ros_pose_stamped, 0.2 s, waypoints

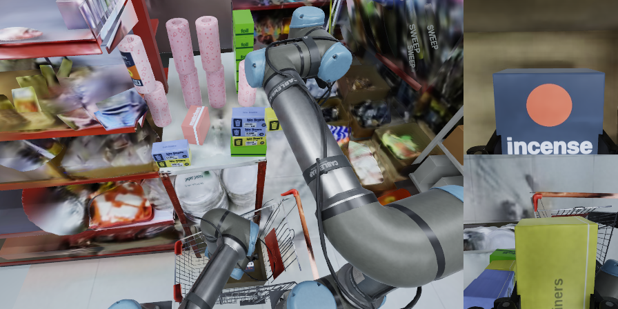R 510 -268 272, -1 0 -100, -100 1 1, 57. L 359 -128 -739, 7 0 -100, 3 -100 0, 80. Camera -93 -55 830, 64 -3 -77, -8 -100 -3
right_pose: {position: {x: 0.5102, y: -0.2676, z: 0.2718}, orientation: {x: 0.702, y: -0.712, z: -0.004, w: 0.000}}
right_gripper: {position: 0.0566}
left_pose: {position: {x: 0.3586, y: -0.1285, z: -0.7390}, orientation: {x: -0.999, y: -0.014, z: -0.033, w: 0.000}}
left_gripper: {position: 0.0800}

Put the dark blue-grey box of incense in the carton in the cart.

right_pose: {position: {x: 0.5104, y: -0.2678, z: 0.2719}, orientation: {x: 0.702, y: -0.712, z: -0.004, w: 0.000}}
right_gripper: {position: 0.0167}
left_pose: {position: {x: 0.3576, y: -0.1281, z: -0.7523}, orientation: {x: -0.999, y: -0.013, z: -0.032, w: 0.001}}
left_gripper: {position: 0.0440}
